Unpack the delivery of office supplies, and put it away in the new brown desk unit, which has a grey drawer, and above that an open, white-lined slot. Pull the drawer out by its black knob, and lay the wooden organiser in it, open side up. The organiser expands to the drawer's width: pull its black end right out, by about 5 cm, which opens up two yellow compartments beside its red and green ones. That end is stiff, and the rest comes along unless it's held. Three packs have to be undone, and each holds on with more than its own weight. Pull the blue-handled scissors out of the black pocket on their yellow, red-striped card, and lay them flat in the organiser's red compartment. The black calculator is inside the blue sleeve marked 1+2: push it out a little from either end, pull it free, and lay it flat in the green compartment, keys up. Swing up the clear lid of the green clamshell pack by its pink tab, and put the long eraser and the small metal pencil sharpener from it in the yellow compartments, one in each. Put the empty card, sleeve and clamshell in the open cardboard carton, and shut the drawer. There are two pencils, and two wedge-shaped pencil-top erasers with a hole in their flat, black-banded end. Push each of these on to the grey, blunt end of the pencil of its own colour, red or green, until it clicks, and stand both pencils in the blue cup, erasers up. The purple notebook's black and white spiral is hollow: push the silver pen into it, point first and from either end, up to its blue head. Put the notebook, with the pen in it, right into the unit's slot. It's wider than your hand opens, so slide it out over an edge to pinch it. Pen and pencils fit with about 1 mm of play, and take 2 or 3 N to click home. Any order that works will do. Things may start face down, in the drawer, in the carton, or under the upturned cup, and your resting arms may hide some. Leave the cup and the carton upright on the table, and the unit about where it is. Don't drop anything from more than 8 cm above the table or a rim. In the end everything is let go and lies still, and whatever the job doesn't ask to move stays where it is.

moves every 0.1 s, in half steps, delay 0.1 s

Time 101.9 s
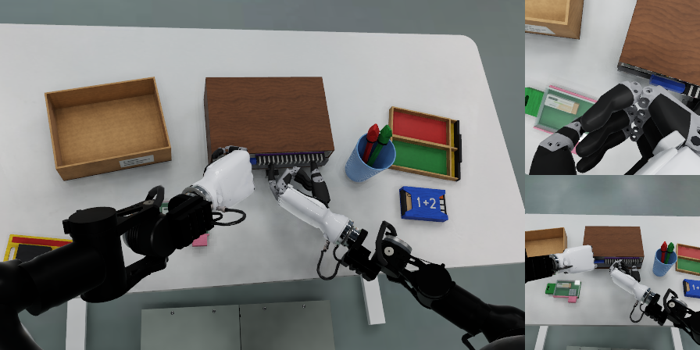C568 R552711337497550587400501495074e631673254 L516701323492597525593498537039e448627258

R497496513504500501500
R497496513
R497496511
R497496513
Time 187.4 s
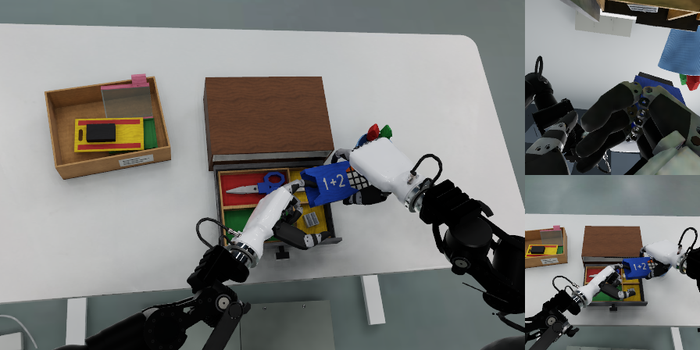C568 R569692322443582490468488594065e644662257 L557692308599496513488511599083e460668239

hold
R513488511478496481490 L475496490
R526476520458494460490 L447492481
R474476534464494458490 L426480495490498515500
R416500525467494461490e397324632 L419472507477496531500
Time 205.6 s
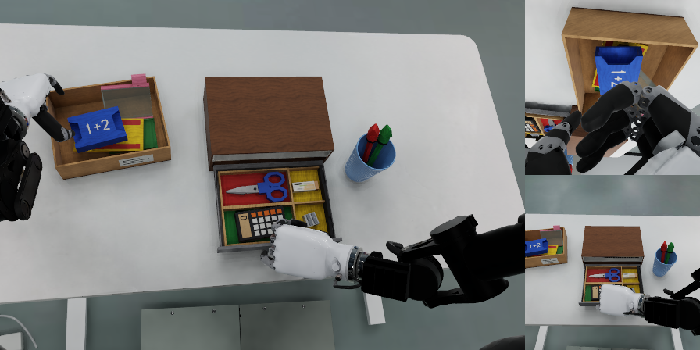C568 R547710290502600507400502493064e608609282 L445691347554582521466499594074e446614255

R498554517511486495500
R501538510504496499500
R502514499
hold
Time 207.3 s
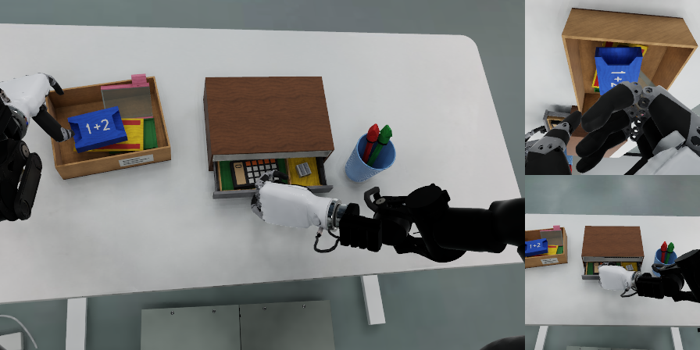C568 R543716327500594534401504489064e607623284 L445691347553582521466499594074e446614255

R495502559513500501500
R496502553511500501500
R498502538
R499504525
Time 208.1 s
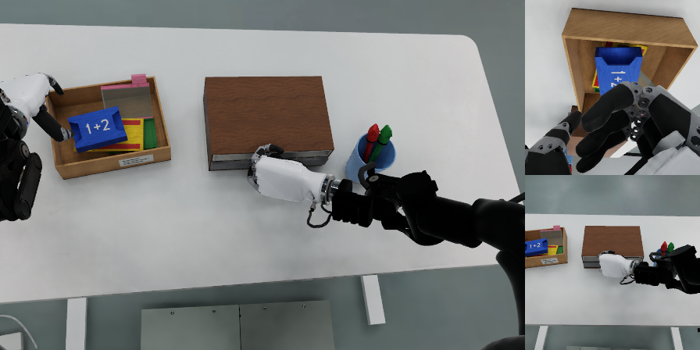C568 R541716337499592539401504489065e604628284 L445691347553582521466499594074e446614255

R504500505
R504500505
R504498505e492496500
R504498505e492496500
R501498504
R501498504
R501498504
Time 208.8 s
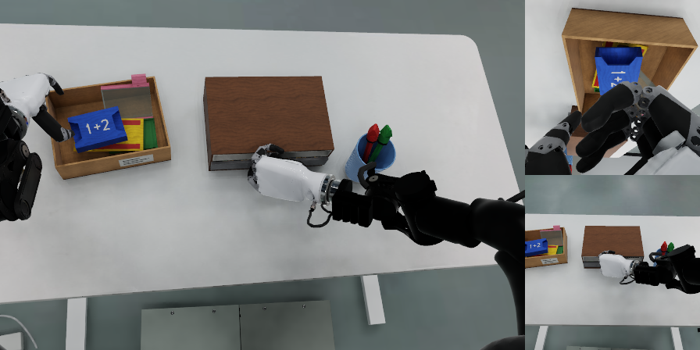C568 R542716336500592540401504489065e605625284 L445691346554582520466499594075e445613254

R506486478 L498492484500500500507
R513474449500502500500 L494484471500500500507
R533462423487500499515 L488476464500498500510
R552452416479498498515 L486474464502498499508
R563444421477500498519 L488474464502500499510
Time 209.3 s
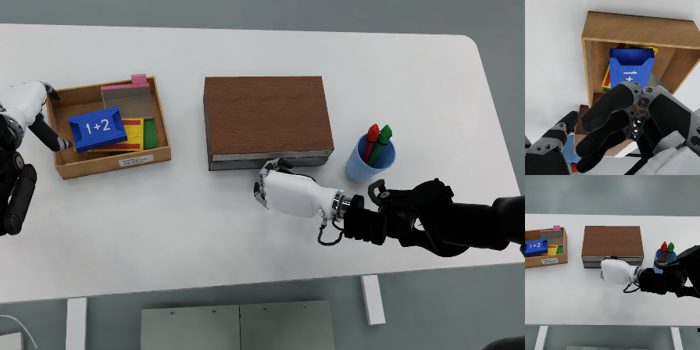C568 R549708321500595531401504489081e611614283 L445688339554582520466500594085e442610248

R563446419477500498514 L488476464502498501508
R539468454487502499507 L490484480502498501505
R513490488 L494492493
R503500497 L498496499
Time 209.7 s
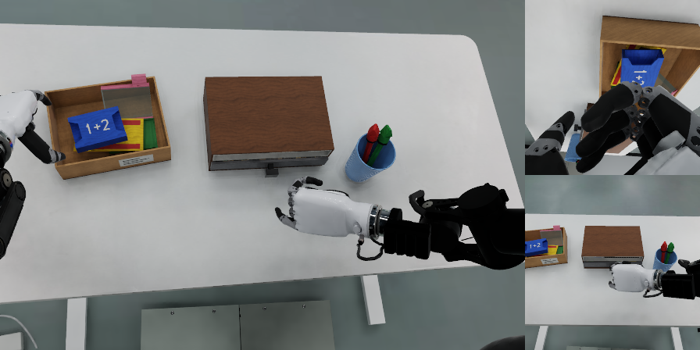C568 R555702314501597524401503489089e618605281 L443685335553582520466499594089e440608244

R503502495
R501502498
hold
hold
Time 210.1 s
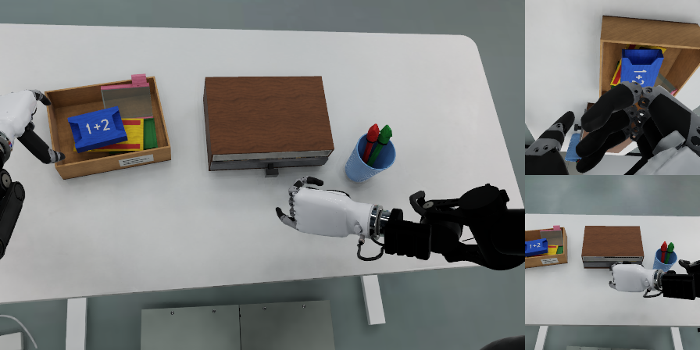C568 R555702313501597524401504489089e618604280 L443685335553582521466499594089e440608244

hold
L523522492493506506500
L547544481489510511500
L568554477487514512500
L568554477487514512500
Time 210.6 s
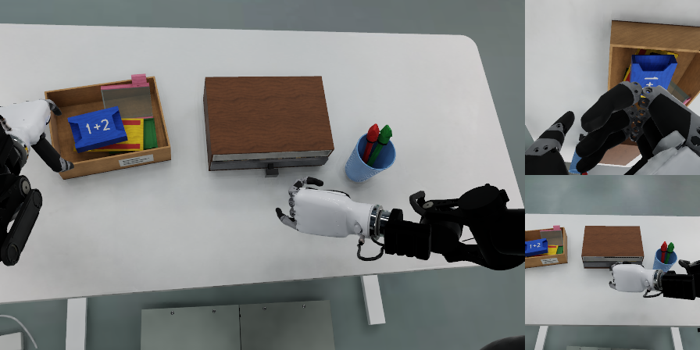C568 R555702313501597524401504489089e618604280 L450692332548587513470502595089e441608247

L567554478487516512500
L567554478485516514500
L553554481488512509500
L542554488493508506500
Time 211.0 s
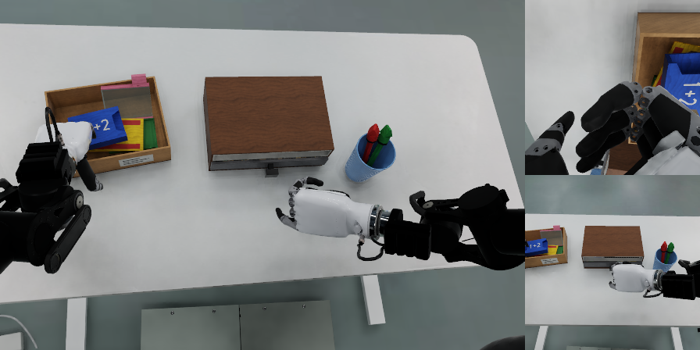C568 R555702313501597524401504489089e617604280 L462702328541591501479508597089e445610253

L520554490495504504500
L511552493
L503532487
L504516476
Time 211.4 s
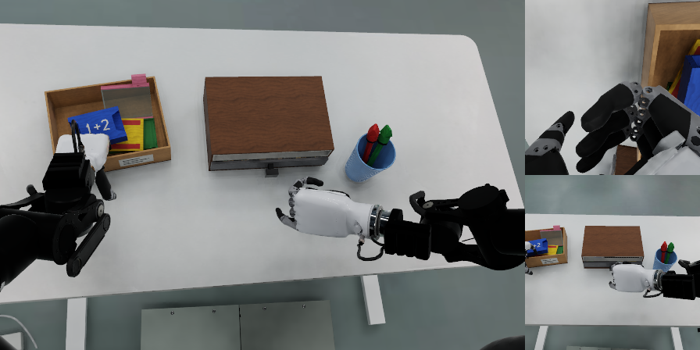C568 R555702313501597524401504489089e617604280 L464711326539592498480510598089e446614256

L503504474
L499502473
L499502473
L501502473
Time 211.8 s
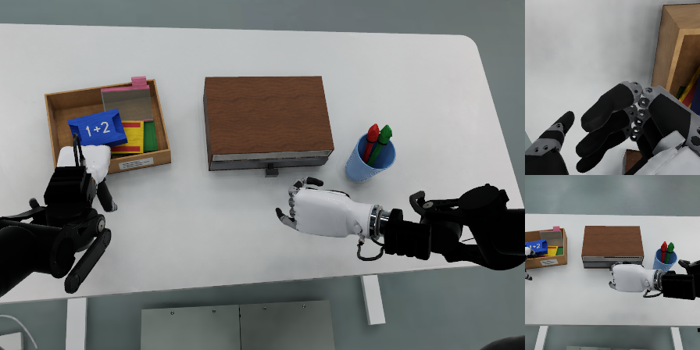C568 R555702313501597524401504489089e617604280 L464712321539592498480510598089e445614254

L500500484
L500500494
L500482506
L499464513
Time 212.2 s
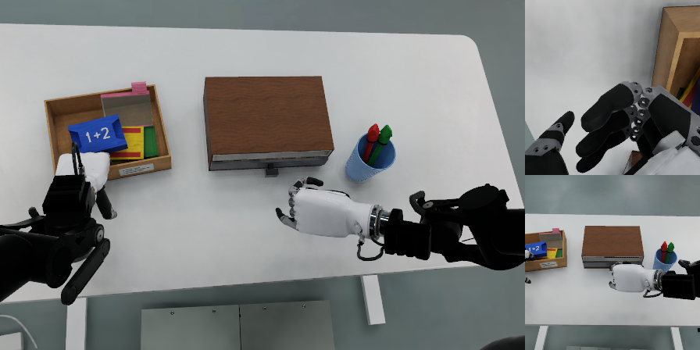C568 R555702313501597524401504489089e617604280 L464710320539592498481511598090e443611251

L490440501
L483426482
L464420466e464464423
L453420457e464470406
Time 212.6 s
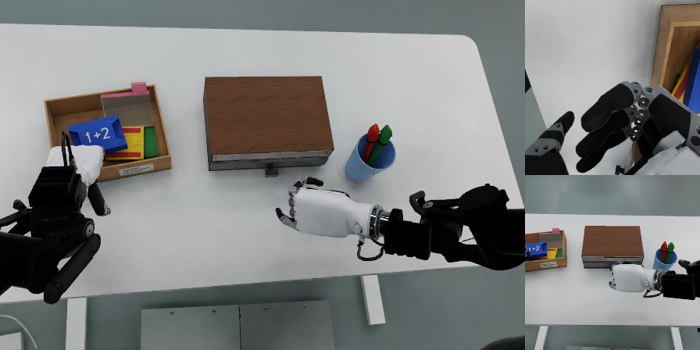C568 R555702313501597524401504489089e617604280 L461696315539592497482511598090e440606244

L463454471
L486482493
hold
hold
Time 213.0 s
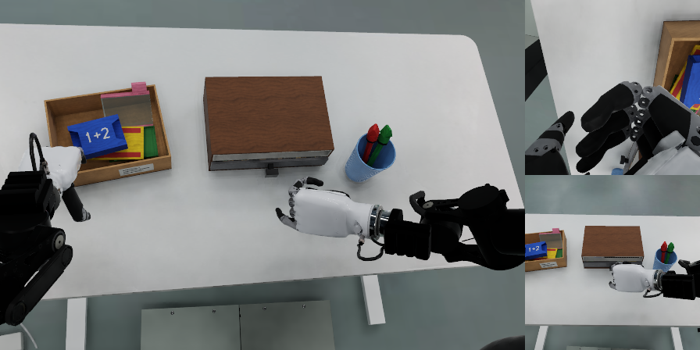C568 R555702313501597524401504489089e617604280 L457692313539592498480510597090e438603236

hold
hold
hold
hold
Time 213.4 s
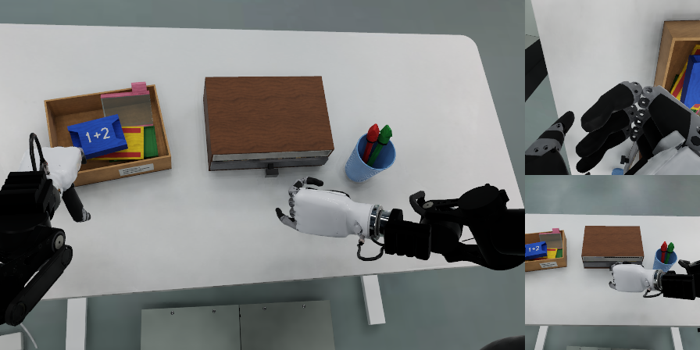C568 R555702313501597524401504489089e617604280 L457692313539592498480510597090e438603236

hold
hold
hold
hold
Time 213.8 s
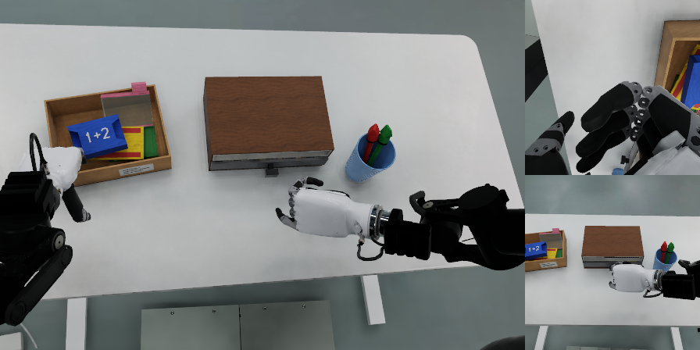C568 R555702313501597524401504489089e617604280 L457692313539592498480510597090e438603236

hold
hold
hold
hold
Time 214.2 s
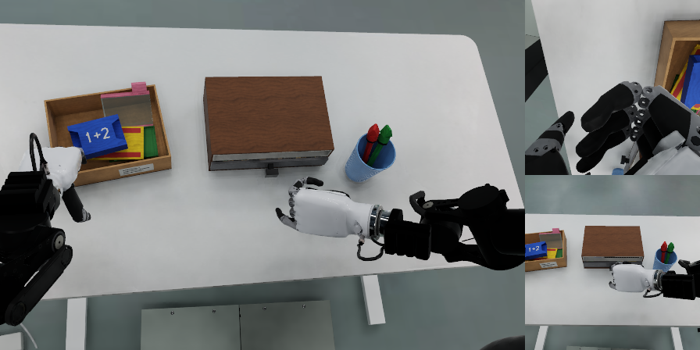C568 R555702313501597524401504489089e617604280 L457692313539592498480510597090e438603236

done
